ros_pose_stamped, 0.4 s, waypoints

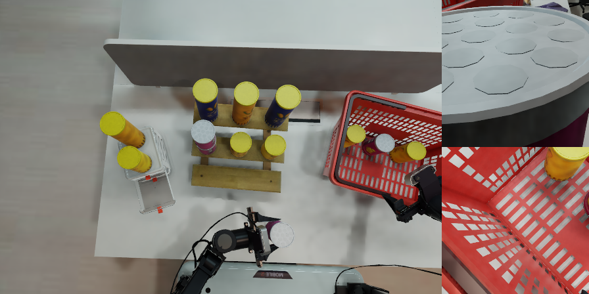R 359 -311 296, 43 30 -85, 50 -86 -5, 87. L 222 19 225, 19 -98 -12, -98 -19 0, 67. Camera 315 193 1079, 19 1 -98, 4 -100 -1
right_pose: {position: {x: 0.3589, y: -0.3105, z: 0.2960}, orientation: {x: -0.931, y: -0.245, z: -0.254, w: 0.096}}
right_gripper: {position: 0.0872}
left_pose: {position: {x: 0.2218, y: 0.0194, z: 0.2250}, orientation: {x: 0.577, y: -0.475, z: 0.512, w: 0.424}}
left_gripper: {position: 0.0666}

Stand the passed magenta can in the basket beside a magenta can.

right_pose: {position: {x: 0.2899, y: -0.2040, z: 0.3049}, orientation: {x: -0.838, y: -0.480, z: -0.217, w: 0.142}}
right_gripper: {position: 0.0878}
left_pose: {position: {x: 0.2179, y: -0.0245, z: 0.2361}, orientation: {x: 0.561, y: -0.508, z: 0.479, w: 0.445}}
left_gripper: {position: 0.0255}
